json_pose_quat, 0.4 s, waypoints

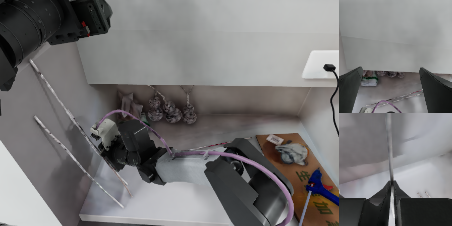R 280 186 159, 43 84 -34, 90 -41 11, 4. L 238 131 602, 99 -12 6, -13 -97 21, 87. Camera -163 -23 720, 76 1 -65, 1 -100 0
{"right": {"position": [0.280, 0.186, 0.159], "rotation": [0.271, -0.669, -0.469, -0.508], "gripper": 0.004}, "left": {"position": [0.238, 0.131, 0.602], "rotation": [0.121, 0.684, 0.029, 0.719], "gripper": 0.087}}

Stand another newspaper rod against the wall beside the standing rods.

{"right": {"gripper": 0.019}, "left": {"rotation": [0.120, 0.685, 0.029, 0.718]}}
